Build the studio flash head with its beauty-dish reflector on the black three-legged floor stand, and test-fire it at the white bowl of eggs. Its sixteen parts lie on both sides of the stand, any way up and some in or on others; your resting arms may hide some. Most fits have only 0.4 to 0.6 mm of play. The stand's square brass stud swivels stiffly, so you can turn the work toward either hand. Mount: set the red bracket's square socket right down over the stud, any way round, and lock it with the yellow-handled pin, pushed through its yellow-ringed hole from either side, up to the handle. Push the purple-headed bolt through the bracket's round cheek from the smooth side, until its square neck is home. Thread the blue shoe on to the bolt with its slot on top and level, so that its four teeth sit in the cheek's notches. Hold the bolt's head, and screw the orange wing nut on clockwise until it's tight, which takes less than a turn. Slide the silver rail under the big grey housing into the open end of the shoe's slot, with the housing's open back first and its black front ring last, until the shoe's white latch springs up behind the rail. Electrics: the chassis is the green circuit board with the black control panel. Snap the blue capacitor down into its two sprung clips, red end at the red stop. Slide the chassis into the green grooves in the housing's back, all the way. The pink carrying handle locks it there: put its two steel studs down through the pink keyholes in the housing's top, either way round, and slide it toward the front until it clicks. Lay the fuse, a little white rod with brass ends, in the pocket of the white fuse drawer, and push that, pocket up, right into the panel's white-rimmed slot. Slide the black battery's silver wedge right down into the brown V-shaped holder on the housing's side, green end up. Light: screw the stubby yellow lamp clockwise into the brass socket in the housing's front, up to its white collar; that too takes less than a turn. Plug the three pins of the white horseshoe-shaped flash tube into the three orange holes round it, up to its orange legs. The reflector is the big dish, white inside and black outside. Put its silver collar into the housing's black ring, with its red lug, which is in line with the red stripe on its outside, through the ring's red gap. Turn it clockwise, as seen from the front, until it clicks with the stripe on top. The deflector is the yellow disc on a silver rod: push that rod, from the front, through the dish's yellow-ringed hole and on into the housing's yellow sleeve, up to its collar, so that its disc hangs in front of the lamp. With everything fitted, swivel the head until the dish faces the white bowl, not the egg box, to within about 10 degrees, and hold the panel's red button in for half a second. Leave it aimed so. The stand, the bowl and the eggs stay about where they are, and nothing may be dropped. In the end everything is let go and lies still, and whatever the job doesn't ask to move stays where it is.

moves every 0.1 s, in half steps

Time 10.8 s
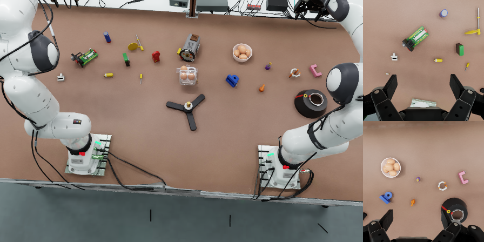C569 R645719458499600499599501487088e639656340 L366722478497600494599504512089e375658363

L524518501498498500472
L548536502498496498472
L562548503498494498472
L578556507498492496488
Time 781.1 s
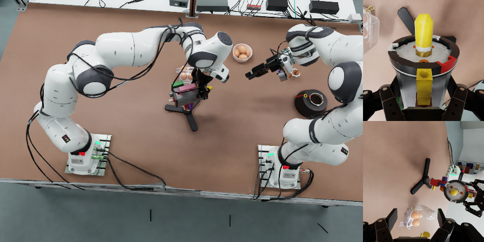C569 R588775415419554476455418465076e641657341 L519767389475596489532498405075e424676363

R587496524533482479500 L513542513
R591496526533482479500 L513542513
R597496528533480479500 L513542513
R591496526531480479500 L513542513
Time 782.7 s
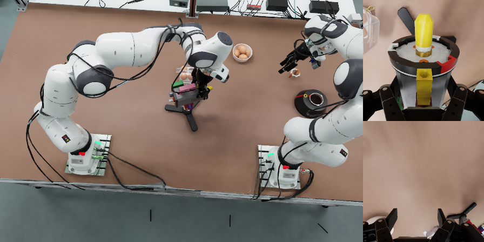C569 R637780432452587487463466414076e646657341 L519767389475596489532498405075e424676363

R588512538521470483500 L513542513
R594514540521468481500 L513542513
R581510535517472483500 L513542513
R584512537519468481500 L513542513
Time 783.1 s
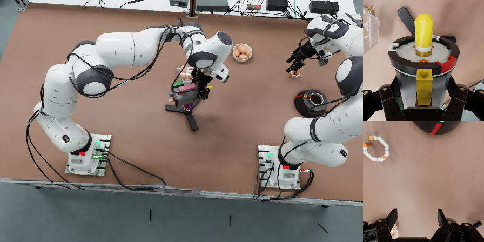C569 R648782437461592490473478406076e649658344 L519767389475596489532498405075e424676363

R590516536519464481500 L513542513
R575512531517470483500 L513542513
R577514533517468481500 L513542513
R583518535517462479500 L513542513
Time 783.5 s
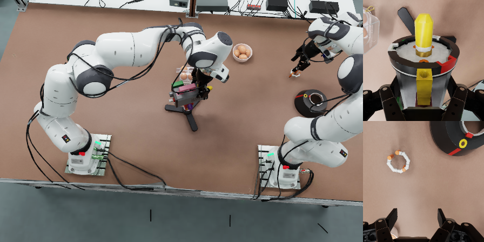C569 R658786441470595492486488402076e652660346 L519767389475596489532498405075e424676363

R586522537519456475500 L513542513
R586526537519454475500 L513542513
R577530533517454475500 L513542513
R571530529515452475500e505512524 L513542513
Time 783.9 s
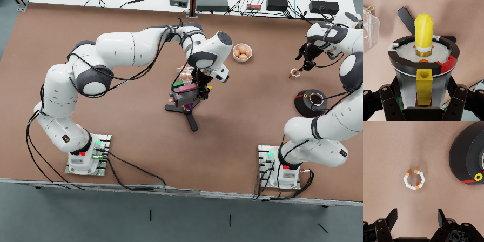C569 R669790445482598496507497400076e654661349 L519767389475596489532498405075e424676363

R557528524513456475500e501510522 L513542513
R547526522511458478500 L513542513
R531522519509462478500 L513542513
R523520513507464480500 L513542513
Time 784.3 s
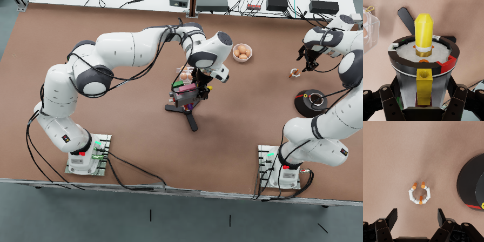C569 R675796448492600499526501403076e655663352 L519767389475596489532497405075e424676363

R518520507505470484500 L513542513
R514518501505478486500 L513542513
R514514497504482488500 L513542513
R512512498504488490500 L513542513
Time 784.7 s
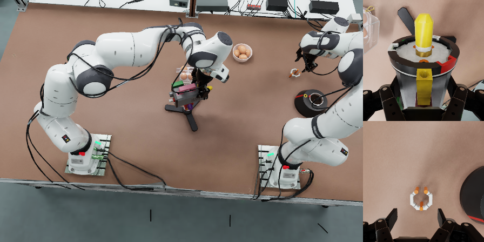C569 R676799449496600500535501406076e656664354 L519767389475596489532497405075e424676363

R510510496502492492500 L513542513
R510512498502494494500 L513542513
R510508498502494494500 L513542513
R512504498502494494500 L513542513
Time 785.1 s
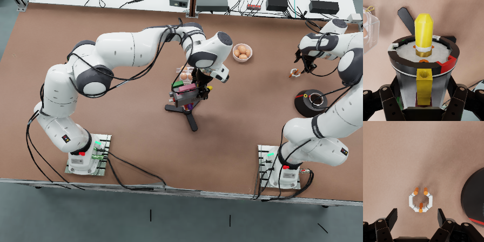C569 R675802448497600500536501407076e657665355 L519767389475596489532497405075e424676363

R512500498502494494500 L513542513
R512496498502494494500 L513542513
R510492500504496492500 L513542513
R510492500504496492500 L513542513
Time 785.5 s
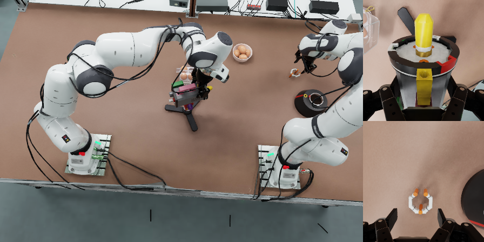C569 R676802449498600500537501407076e657665355 L519767389475596489532497405075e424676363

R508492498502496494500 L513542513
R504492494 L513542513
R502492494 L513542513
R502490494 L513542513
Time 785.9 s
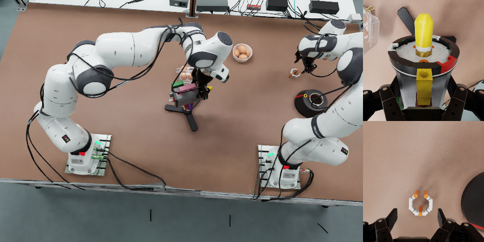C569 R677802449499600501538501407076e656665355 L519767389475596489532497405075e424676363

R502490494 L513542513
R500492494 L513542513
R500494496 L513542513
L513542513
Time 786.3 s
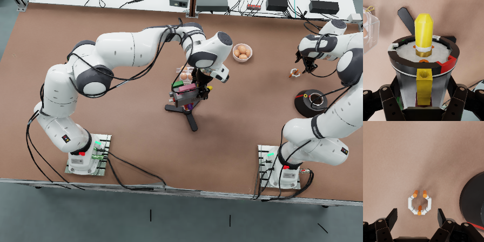C569 R677801448500600501538501408076e656665354 L519767389475596489532497405075e424676363

L513542513
L513542513
L513542513
L513542513
R500516500 L513542513
R498528500 L513542513
R498542500 L513542513
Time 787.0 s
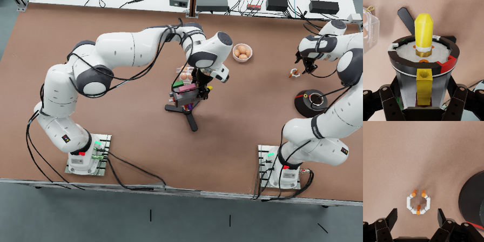C569 R677802447500600501538500408076e656665354 L519767389475596489532497405075e424676363

R500550504 L513542513
R500556508500502502500 L513542513
R500554512 L513542513
R499548514 L513542513
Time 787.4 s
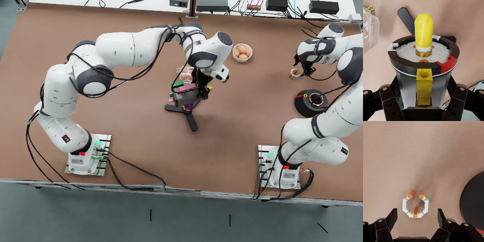C569 R677807446500600500539500408076e657666356 L519767389475596489532497405075e424676363

R499538514 L513542513
R499532516 L513542513
R501530516500506500500 L513542513
R501532516 L513542513
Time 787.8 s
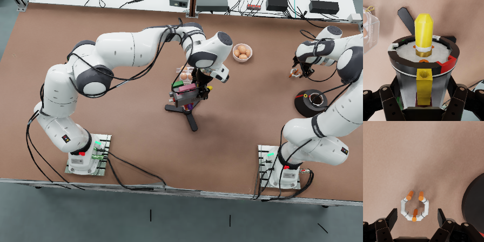C569 R677810446499600500539500408076e658667358 L519767389475596489532497405075e424676363

R501534516 L513542513
R501532516 L513542513
R501528518 L513542513
R501522518 L513542513
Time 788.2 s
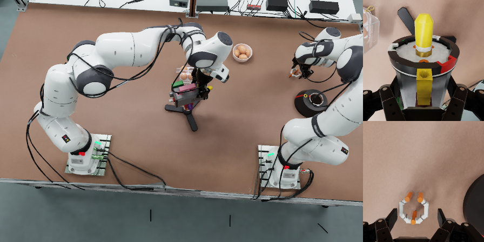C569 R677812446499600500539500408076e658668359 L519767389475596489532497405075e424676363

R501518518 L513542513
R501516518 L513542513
R501514518 L513542513
R501514518 L513542513
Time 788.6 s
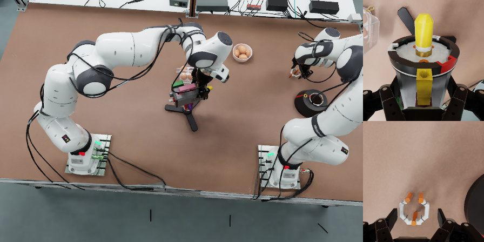C569 R676813446500600500537500407076e659669360 L519767389475596489532497405075e424676363

R501512516 L513542513
R502508512 L513542513
R502502506 L513542513
L513542513
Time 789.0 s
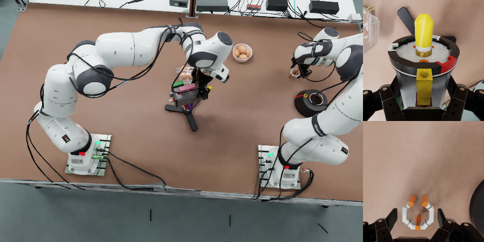C569 R677815448499600500536500407076e660670362 L519767389475596489532497405075e424676363

R500496498 L513542513
R500494496 L513542513
R500496496 L513542513
R500496496 L513542513
R500496496 L513542513
R500496496 L513542513
R500496496 L513542513
R500496496 L513542513
R500496496 L513542513
R500496496 L513542513
R500496496 L513542513
R500496496 L513542513
R500496496 L513542513
R500496494 L513542513
R498498494 L513542513
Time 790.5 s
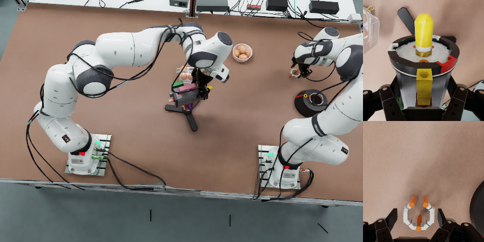C569 R677814449499600500536501407076e660670362 L519767389475596489532497405075e424676363

R498498494 L513542513
R498498492 L513542513
R498498490 L513542513
R498498492 L513542513
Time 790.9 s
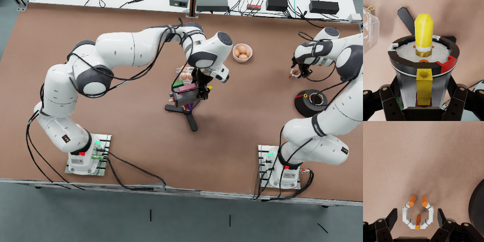C569 R677814448500600500536500407076e659670361 L519767389475596489532497405075e424676363

R498498494 L513542513
R498498496 L513542513
L513542513
L513542513
L513542513
L513542513
L513542513
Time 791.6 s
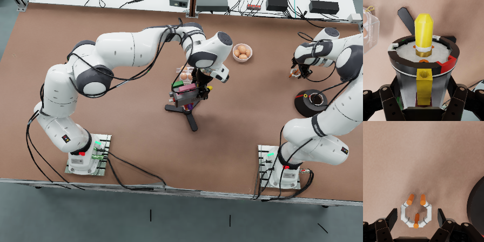C569 R677814447500600500536500407076e659670361 L519767389475596489532497405075e424676363

R500500502500500500460 L513542513
R500500502500500500460 L513542513
R500500502500500500460 L513542513
R500500502500500500460 L513542513
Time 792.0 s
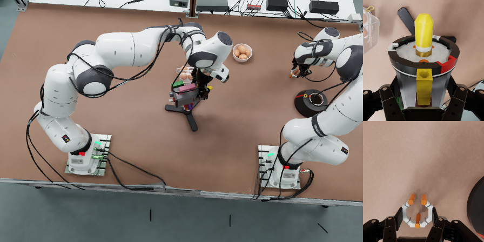C569 R677814447500600500536500407056e659669361 L519767389475596489532497405075e424676363

R500502500500500500460 L513542513
R500502500500500500460 L513542513
R500502500500500500460 L513542513
L513542513
L513542513
L513542513
L513542513
L513542513
L513542513
L513542513
L513542513
L513542513
L513542513
L513542513
L513542513
R500476502 L513542513
R500450502 L513542513
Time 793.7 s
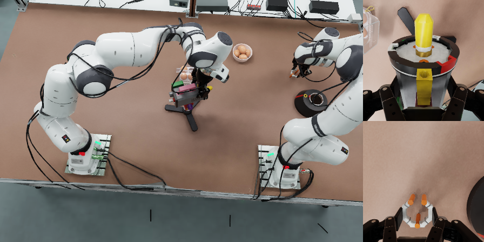C569 R677813447500600500536500407056e659669360 L519767389475596489532497405075e424676363

R486420497494500512490 L513542513
R472396489491502526490 L513542513
R437388479488502543490 L513542513
R413390474488502549490 L513542513
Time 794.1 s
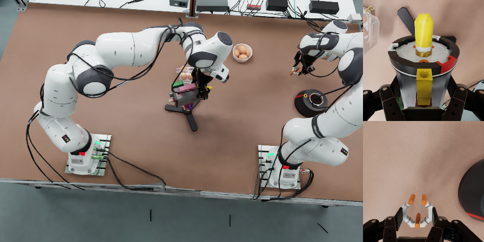C569 R672802444489599494534499406056e657665355 L519767389475596489532497405075e424676363

R401412472490500546490 L513542513
R399432472492500540490 L513542513
R399446476493498536490 L513542513
R425462483497498528490 L513542513
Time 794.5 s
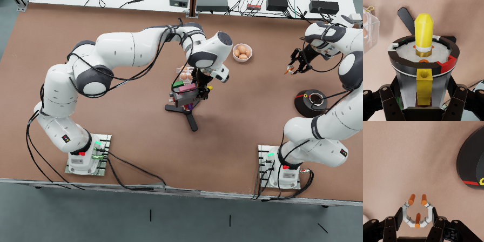C569 R658792439471595488533498406056e654662350 L519767389475596489532497405075e424676363

R425464481497498526490 L513542513
R421464477497500526490 L513542513
R411460472497500530490 L513542513
R427464477499500524490 L513542513
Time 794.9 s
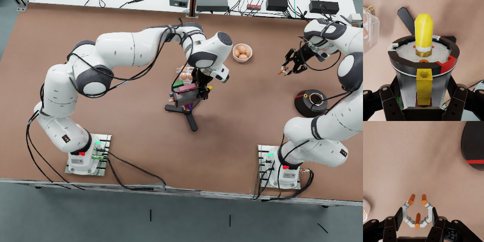C569 R648789436461591484533498406056e652661349 L519767389475596489532497405075e424676363

R427464475501500524490 L513542513
R421464473499500526490 L513542513
R409460468499500528490 L513542513
R427466475501500522490 L513542513
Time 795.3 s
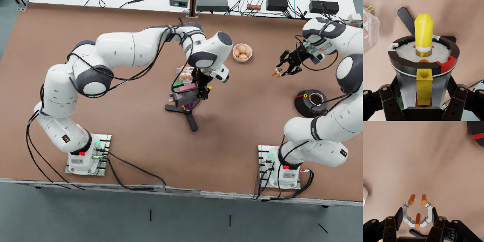C569 R637786431452586482533498406056e650660347 L519767389475596489532497405075e424676363

R425466475501500522490 L513542513
R419464473501502524490 L513542513
R407462470499502528490 L513542513
R425468479501500524490 L513542513
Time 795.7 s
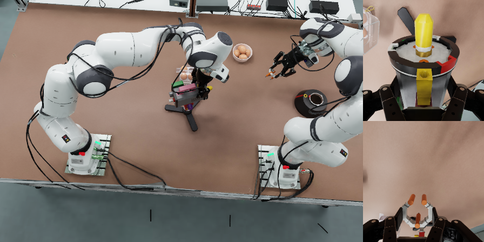C569 R626783427444580479532498405056e648659345 L519767389475596489532497405075e424676363

R425468477501500524490 L513542513
R419466477501502526490 L513542513
R405464474499502528490 L513542513
R423468481501500522490 L513542513
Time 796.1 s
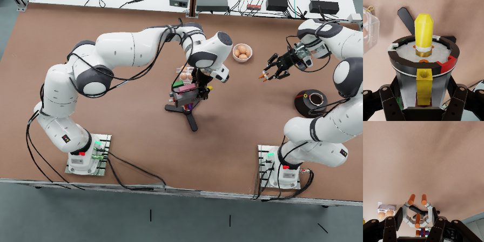C569 R616781422436573477532497405056e646658344 L519767389475596489532497405075e424676363

R419468481501500524490 L513542513
R413466480501502526490 L513542513
R403464476501502530490 L513542513
R423470481503502524490 L513542513
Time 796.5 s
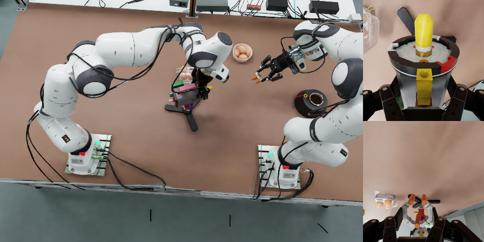C569 R604779418429566474532497405056e645658344 L519767389475596489532497405075e424676363

R421470481503502524490 L513542513
R415468479501502526490 L513542513
R403464476499502528490 L513542513
R421468483501502524490 L513542513
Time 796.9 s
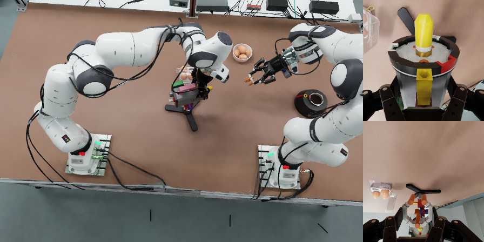C569 R593777413423557472532497405056e644658344 L519767389475596489532497405075e424676363

R419470483501502524490 L513542513
R415468483501504528490 L513542513
R405468480499504532490 L513542513
R421472487501504528490 L513542513
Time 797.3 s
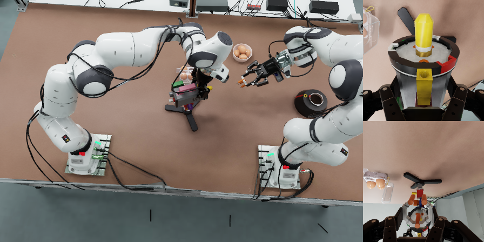C569 R583775409417548471531496405056e642658344 L519767389475596489532497405075e424676363

R419474487499504530490 L513542513
R413474488497504532490 L513542513
R401474486496504538490 L513542513
R418480493497504532490 L513542513
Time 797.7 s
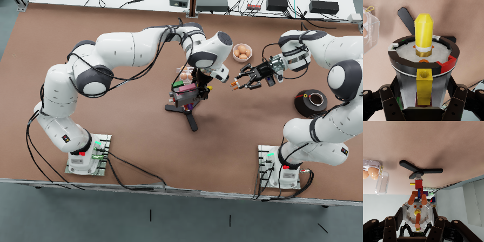C569 R572773404413538470531496405056e642658345 L519767389475596489532497405075e424676363

R414480494497504536490e508520546 L513542513
R410478494496504540490 L513542513
R412478496494506540490 L513542513
R412482494492506542490 L513542513
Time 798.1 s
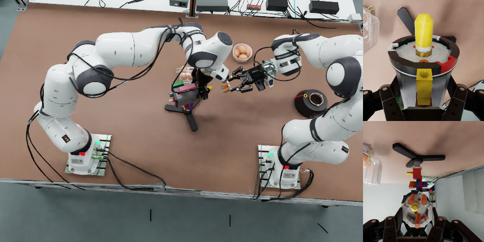C569 R560771399409525468532496405056e642660350 L519767389475596489532497405075e424676363

R418484497492506542490 L513542513
R436484505493508536490 L513542513
R440486510493508536490 L513542513
R445484514495508534490 L513542513
